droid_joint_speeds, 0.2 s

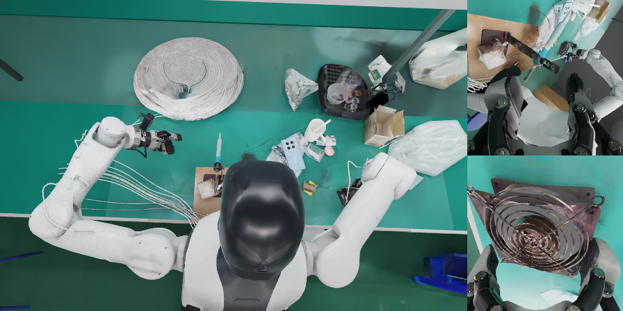R joints -148 60 67 -85 -56 -21 -24, 263 -536 35, -24 -7 -97, 93 26 -24, 109. L joints -24 -10 27 -97 -67 18 -60, 399 269 293, 15 -77 -62, 39 -53 75, 52. Camera 20 40 1330, 31 0 -95, 4 -100 1

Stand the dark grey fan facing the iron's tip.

[0.08, -0.15, -0.12, -0.14, 0.17, 0.02, 0.10, 0.10, 0.00, 0.00, 0.00, 0.00, 0.00, 0.00, 0.00, 0.57]
